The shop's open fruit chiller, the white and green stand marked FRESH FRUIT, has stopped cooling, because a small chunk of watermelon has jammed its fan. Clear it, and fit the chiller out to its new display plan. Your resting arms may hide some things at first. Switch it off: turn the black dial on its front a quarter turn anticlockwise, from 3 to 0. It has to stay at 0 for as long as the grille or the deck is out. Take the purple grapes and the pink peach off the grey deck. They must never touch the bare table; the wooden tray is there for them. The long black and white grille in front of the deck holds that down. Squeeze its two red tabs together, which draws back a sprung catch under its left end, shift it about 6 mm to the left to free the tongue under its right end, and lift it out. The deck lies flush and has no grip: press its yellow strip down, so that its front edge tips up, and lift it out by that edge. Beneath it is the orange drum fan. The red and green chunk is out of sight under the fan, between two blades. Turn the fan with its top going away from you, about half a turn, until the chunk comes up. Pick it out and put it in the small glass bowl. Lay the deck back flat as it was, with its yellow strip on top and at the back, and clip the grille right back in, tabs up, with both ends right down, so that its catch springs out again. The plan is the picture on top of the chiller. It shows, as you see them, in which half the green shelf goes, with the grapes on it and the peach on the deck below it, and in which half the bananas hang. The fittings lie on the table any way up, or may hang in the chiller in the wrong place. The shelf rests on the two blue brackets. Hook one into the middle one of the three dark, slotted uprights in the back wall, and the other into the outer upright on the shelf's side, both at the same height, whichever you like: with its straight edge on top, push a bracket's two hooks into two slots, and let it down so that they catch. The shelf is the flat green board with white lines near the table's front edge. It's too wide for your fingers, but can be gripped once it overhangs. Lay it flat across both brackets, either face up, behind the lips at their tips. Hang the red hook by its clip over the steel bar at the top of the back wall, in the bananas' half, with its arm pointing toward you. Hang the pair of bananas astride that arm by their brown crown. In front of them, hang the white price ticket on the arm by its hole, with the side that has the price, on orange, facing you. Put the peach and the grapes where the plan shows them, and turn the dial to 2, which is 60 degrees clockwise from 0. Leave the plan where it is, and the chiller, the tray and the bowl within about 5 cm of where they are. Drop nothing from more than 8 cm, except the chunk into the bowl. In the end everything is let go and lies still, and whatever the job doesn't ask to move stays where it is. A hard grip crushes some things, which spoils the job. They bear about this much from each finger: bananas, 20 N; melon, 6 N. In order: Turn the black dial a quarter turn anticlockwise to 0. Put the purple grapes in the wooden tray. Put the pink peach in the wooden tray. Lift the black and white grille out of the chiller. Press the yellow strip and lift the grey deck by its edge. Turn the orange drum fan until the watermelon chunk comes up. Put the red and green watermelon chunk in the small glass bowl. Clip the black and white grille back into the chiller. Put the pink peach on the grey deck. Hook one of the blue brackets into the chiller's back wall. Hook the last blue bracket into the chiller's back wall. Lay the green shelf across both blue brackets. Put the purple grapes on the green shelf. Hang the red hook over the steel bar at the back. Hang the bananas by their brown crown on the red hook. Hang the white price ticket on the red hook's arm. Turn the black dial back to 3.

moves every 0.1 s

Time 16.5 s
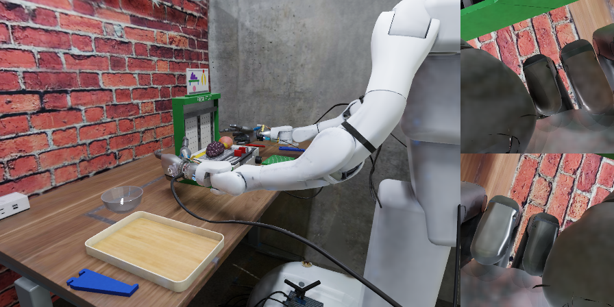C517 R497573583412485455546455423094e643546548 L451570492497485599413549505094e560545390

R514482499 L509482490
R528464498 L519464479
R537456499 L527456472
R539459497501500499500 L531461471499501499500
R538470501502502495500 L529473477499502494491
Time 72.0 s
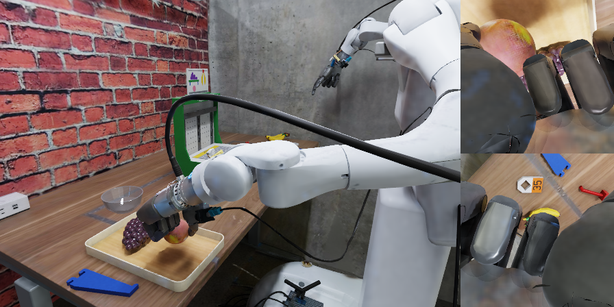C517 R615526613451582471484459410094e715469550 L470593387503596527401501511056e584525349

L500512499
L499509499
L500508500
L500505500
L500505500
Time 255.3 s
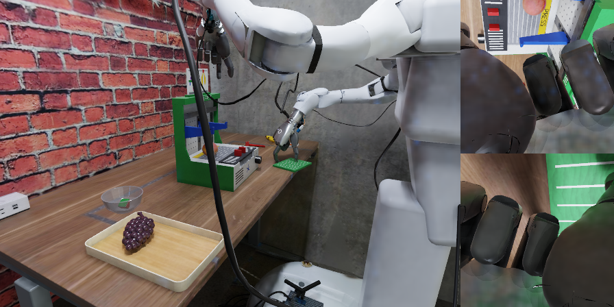C517 R569601561520598499598480494073e674523565 L494506482512599496450510586072e524492382

R506501494
R504501496
R502500499
hold
hold
R500495500
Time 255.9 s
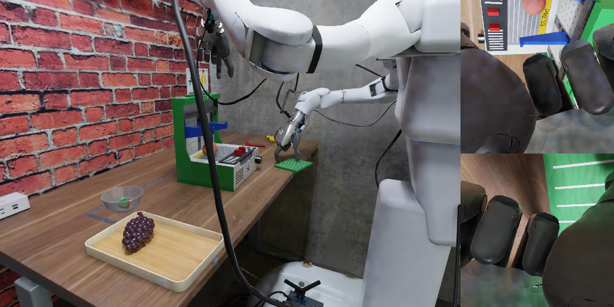C517 R570602560520598499598480494073e675523565 L494506482512599496450510586072e524492382

R499490501
R498487502
R497486502
R497491502
R498496502
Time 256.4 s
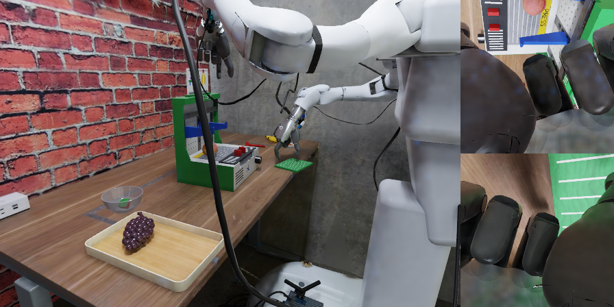C517 R570597560521598499598479494073e677522565 L494506482512599496450510586072e524492382

hold
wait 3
R504498497504504506494
R509497494507508512494
R517500487507508514491
R520501486506508514494
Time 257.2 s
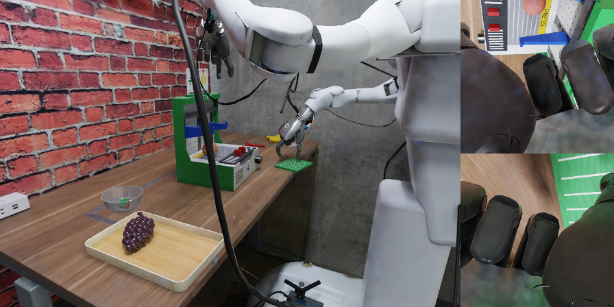C517 R571595559503600508599498484064e690523556 L494506482512599496450510586072e524492382

R520500485506509514492
R520500484506509514494
R520501482505508514491
R520502481504507515494
R520504479503507515490
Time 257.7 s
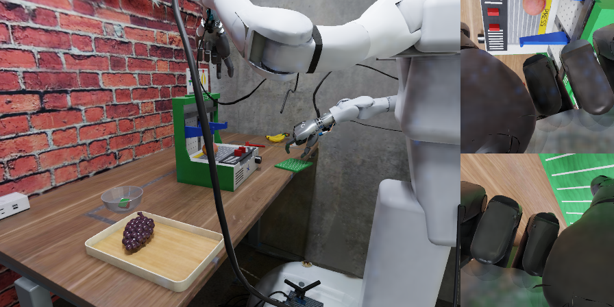C517 R578593553477595521591529472047e710523532 L494506482512599496450510586072e524492382

R521506479503508514492
R520507478503508514500
R520509478503508514500
R519510478503509514500
R517511479503510514500
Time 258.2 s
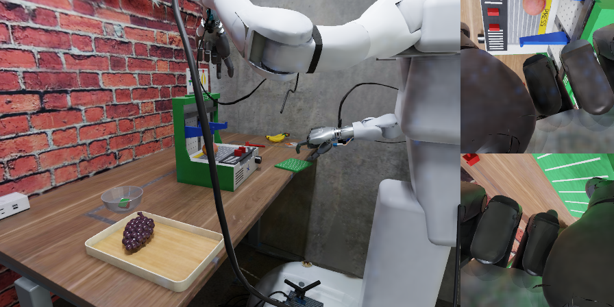C517 R585594545455582534574556464041e717521508 L494506482512599496450510586072e524492382

R511510485501506508500
R509510486501505506500
R508505490503506509500
R508508487501506508500
R504506492501504504500
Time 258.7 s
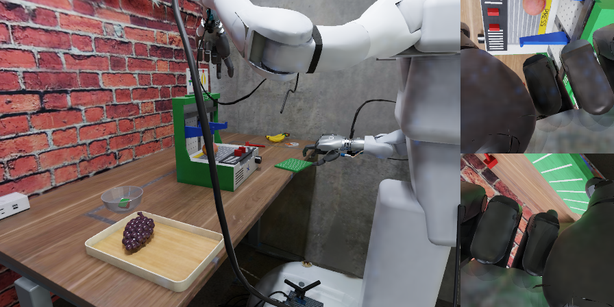C517 R590597539448574542562567459041e715523494 L494506482512599496450510586072e524492382

R502504493501503504500
R502503494502503505500
R504505493501504505500
R503505493501504505500
R503505493501504505500
